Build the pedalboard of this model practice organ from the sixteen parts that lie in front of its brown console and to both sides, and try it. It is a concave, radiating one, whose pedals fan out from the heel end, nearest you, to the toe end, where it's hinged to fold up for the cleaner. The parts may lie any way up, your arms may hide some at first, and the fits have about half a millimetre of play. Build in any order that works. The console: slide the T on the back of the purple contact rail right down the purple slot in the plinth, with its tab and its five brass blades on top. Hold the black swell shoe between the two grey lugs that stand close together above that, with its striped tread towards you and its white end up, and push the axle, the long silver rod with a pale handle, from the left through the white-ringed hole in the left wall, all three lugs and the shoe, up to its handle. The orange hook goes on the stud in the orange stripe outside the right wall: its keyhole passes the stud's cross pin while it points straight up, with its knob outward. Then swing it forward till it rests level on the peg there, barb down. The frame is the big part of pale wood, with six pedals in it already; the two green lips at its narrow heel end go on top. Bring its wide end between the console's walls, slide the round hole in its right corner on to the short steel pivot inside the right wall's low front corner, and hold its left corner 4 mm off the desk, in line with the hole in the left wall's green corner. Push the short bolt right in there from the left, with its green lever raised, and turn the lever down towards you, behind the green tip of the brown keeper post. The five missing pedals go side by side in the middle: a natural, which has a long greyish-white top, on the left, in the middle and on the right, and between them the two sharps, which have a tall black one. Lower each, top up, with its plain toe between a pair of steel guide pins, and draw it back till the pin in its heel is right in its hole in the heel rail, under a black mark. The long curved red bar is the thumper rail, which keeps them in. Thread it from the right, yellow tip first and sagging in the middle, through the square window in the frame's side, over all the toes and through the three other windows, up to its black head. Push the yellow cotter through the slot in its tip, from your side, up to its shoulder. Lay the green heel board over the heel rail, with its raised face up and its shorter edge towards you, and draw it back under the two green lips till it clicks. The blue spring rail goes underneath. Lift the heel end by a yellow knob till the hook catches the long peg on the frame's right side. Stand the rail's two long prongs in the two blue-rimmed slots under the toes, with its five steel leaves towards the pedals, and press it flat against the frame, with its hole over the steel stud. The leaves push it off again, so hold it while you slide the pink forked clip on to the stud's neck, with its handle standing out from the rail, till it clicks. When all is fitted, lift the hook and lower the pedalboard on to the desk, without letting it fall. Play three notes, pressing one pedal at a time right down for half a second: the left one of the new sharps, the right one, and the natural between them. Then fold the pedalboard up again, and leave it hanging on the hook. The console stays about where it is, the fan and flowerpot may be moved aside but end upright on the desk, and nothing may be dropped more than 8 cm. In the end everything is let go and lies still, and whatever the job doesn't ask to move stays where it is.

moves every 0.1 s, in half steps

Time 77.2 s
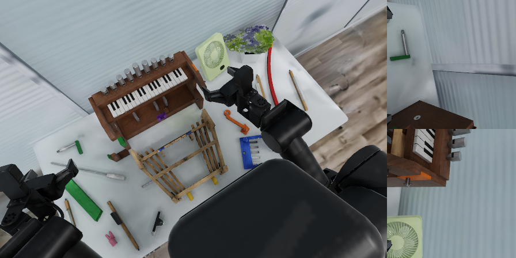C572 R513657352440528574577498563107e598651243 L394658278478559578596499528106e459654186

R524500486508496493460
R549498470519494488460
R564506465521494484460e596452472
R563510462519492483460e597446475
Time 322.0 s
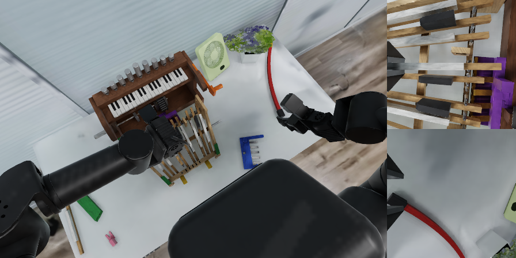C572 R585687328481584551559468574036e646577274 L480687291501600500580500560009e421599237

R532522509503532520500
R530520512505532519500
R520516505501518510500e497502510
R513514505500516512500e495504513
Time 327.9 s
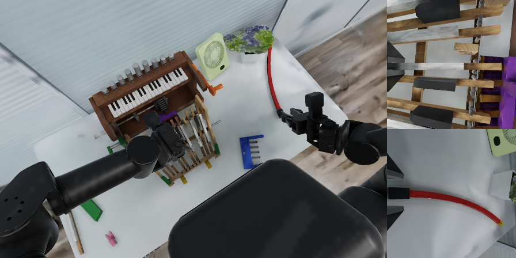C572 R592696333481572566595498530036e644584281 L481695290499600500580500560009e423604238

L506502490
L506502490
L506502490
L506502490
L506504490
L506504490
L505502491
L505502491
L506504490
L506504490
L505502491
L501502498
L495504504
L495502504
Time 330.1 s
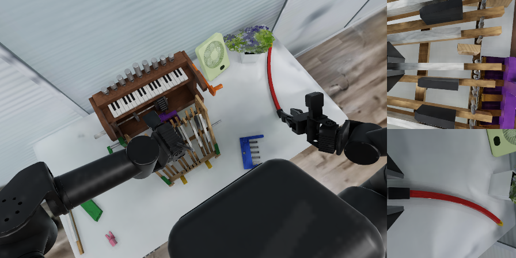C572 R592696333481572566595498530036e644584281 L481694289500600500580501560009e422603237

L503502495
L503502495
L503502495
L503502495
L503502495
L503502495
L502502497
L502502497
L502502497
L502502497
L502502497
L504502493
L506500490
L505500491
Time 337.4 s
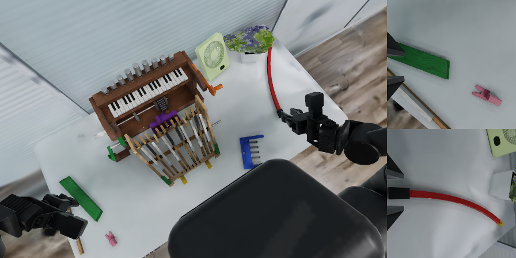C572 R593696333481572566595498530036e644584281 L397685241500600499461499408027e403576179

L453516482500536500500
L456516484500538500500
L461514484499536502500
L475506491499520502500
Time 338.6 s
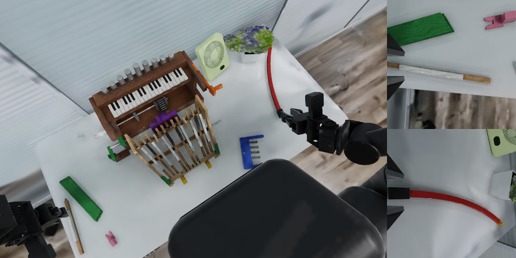C572 R593696333481572566595498530036e644584281 L385692236500600500417500444027e402575190

L489508499500526500500
L491508500499524502500e500508504
L494502499499512502500e499508497
hold
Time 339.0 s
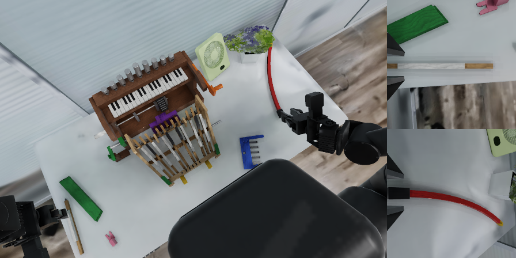C572 R593696333481572566595498530036e644584281 L384694235500600499411500455027e402576191

L496498502
L496498502
L495498501
L495498501
L495498501
L494496503
L494496503
L494496503
L495496501
L495496501
L496498502
L496498502
L497518501
L497534501
L498530496
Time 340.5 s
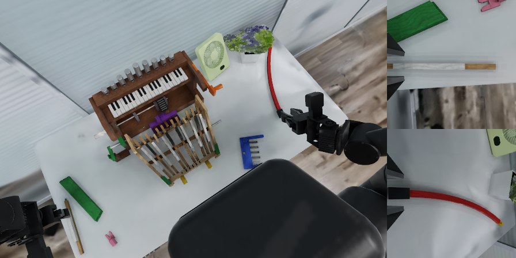C572 R593696333481572566595498530036e644584281 L384698235500600500411500455027e402578193

L498524496
L497522501502500501500
L497522501
L497514501
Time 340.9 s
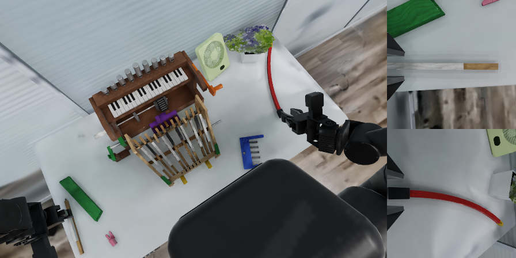C572 R593696333481572566595498530036e644584281 L384702235500600500411500455027e402580194

L497510501
L496512502
L496512502
L497512501
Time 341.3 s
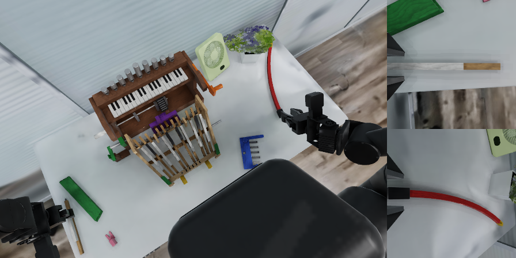C572 R593696333481572566595498530036e644584281 L384705235500600500411500455027e402581196

L497512501
L497508501
L496502502
L495500504
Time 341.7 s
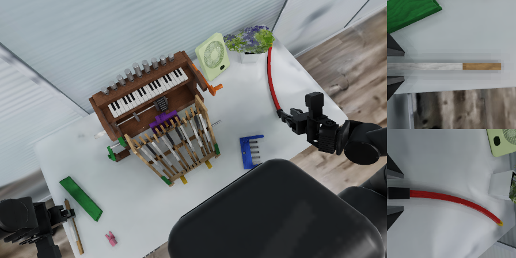C572 R593696333481572566595498530036e644584281 L384706235500600500411500455027e402582196

L495498504
L496498502
L496498502
L496498502
L496498502
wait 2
L497500501500500500473
L498500499500500500473
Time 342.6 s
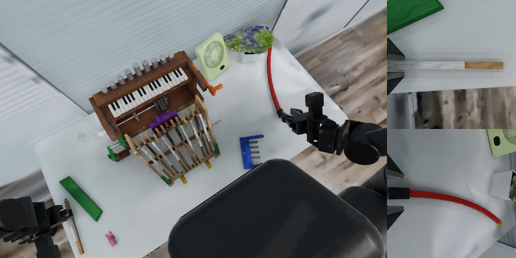C572 R593696333481572566595498530036e644584281 L384706235500600500411500455012e402582196

L500500500500500500485
L502500501500500500492
L501500498500500500492
L501500498500500500492
L503474499
L502450501
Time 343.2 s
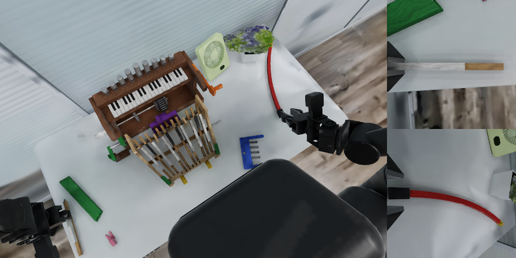C572 R593696333481572566595498530036e644584281 L384703235500600500411500455009e402581195

L501440505502484501492
L505440507502468501492
L511444509503462499492
L513446514503462499492
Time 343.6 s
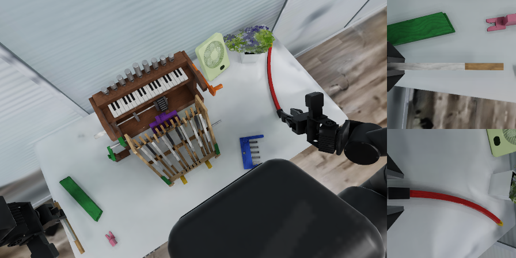C572 R593696333481572566595498530036e644584281 L386691235499600499423499436009e402577186

L519450515503462499492
L524452518502462501492
L530456520503464499492
L534458522503464499492
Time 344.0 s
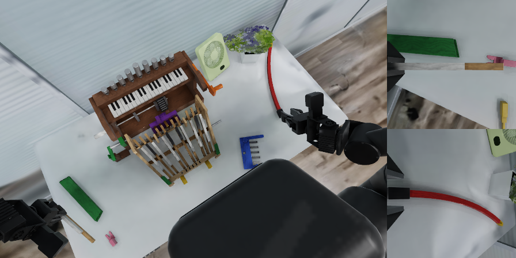C572 R593696333481572566595498530036e644584281 L391682239499600499445499417009e403576178

L539462525501464498492
L544464527503464499492
L548468529503464499492e506518469
L552472530501464498492e506516478
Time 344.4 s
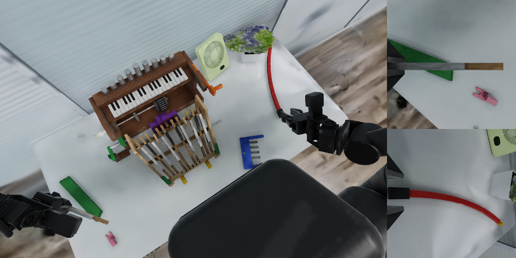C572 R593696333481572566595498530036e644584281 L399675245499600500471500404009e404578172

L558478528501464498492
L563480527501464498492
L564482529499464497492
L565484532499466497492
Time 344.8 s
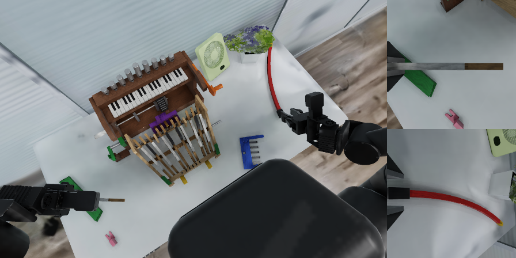C572 R593696333481572566595498530036e644584281 L410671251499600500500500400009e404578174

L566486533498468499492
L567488531500468500492
L567492531500470500492
L567494531498470499492
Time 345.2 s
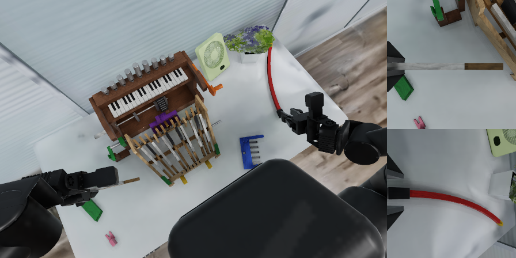C572 R593696333481572566595498530036e644584281 L422668258499600501527501404009e402576186

L568494534498470499492
L568496534498470499492e500528581
L568500534498470499492e506544579
L573504533499470497492
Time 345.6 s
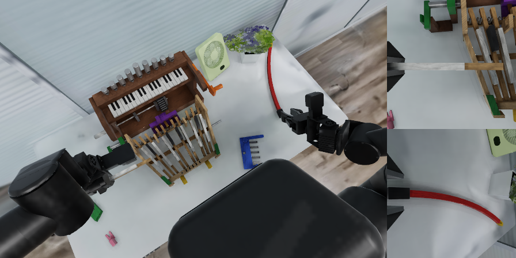C572 R593696333481572566595498530036e644584281 L434667265498600500550501414009e403580202

L572504534499470497492
L571504536499468497492
L572508534500468496492
L569502541501464498492e535496591
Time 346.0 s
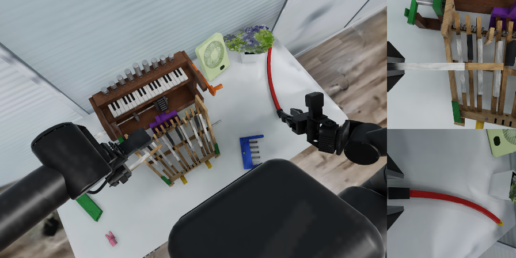C572 R593696333481572566595498530036e644584281 L446668271500600500567500426009e407587218

L573500546500458500492e540488592
L580498553500452500492e542470588
L581500555499446502492e544460585
L573502558498444503492e543462575
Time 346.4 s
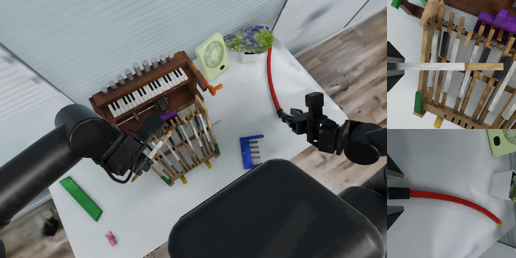C572 R593696333481572566595498530036e644584281 L460669278502600500585498447009e413584230

L559506550499448506492e539474561
L547512538500460504492
L549514528499464502492
L547514527499464502492
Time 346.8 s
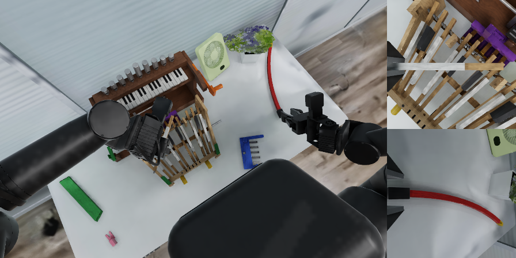C572 R593696333481572566595498530036e644584281 L471670287500600501597500477009e419582239

L544516523498464499492
L544518520498464499492
L541518517498464499492
L542518515498462499492
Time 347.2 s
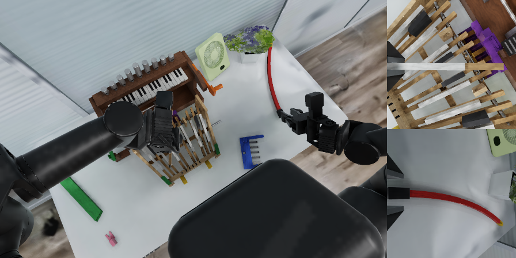C572 R593696333481572566595498530036e644584281 L479673292499600500600501505009e422586243

L537520512498462499492
L536520509498464499492
L528518507498464499492
L526518503499466497492e505542496
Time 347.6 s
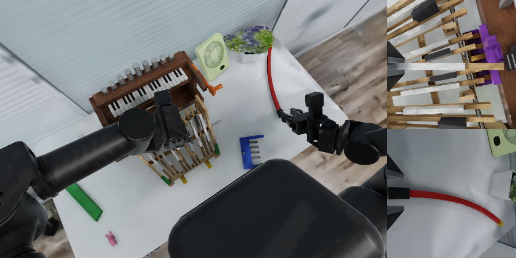C572 R593696333481572566595498530036e644584281 L484677295499600500594501533009e424591244

L521520500499464497492e502546492
L518524497498462496492
L512528495498478499492
L507528495
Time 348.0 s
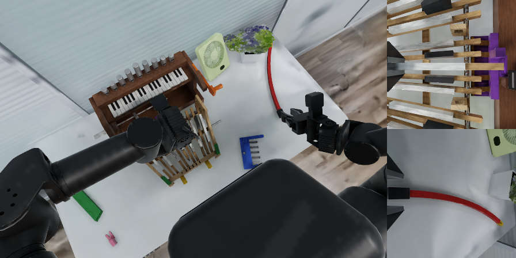C572 R593696333481572566595498530036e644584281 L487681296499600500586500551009e425598243

L505524496
L502520497
L504516498
L504516498
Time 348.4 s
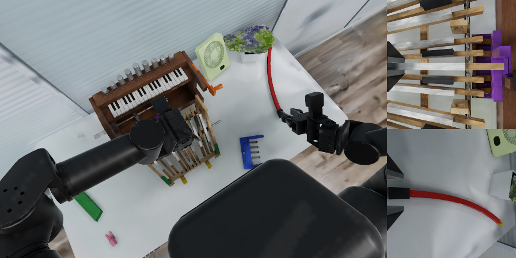C572 R593696333481572566595498530036e644584281 L487684296499600500586501552009e426599243

L504516498498498499492
L502516497
L503512499
L503508499
